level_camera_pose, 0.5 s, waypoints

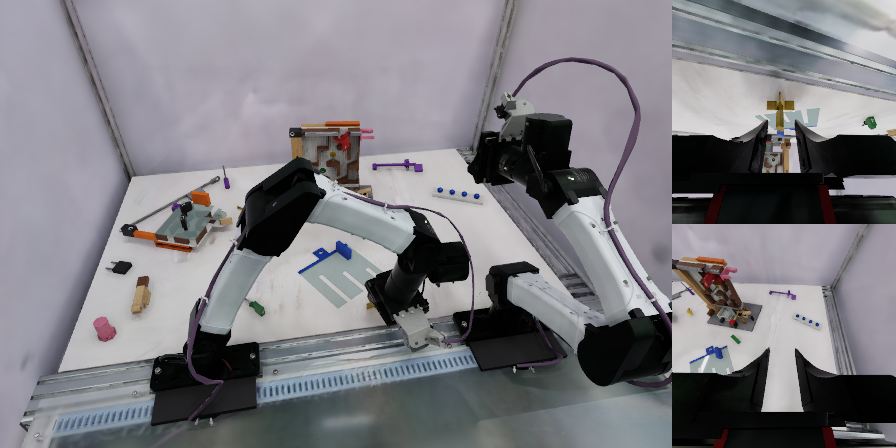R 307 451 749, -22 24 95, 98 0 22, 38. L 99 676 580, -11 97 24, -90 0 -43, 41. Camera 727, 0 63 77, 100 0 0
R577613437478524595598500522038 L525669395489597524410500457041

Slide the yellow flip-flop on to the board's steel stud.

R577613437478524595598500522039 L525669395489597524410500457000
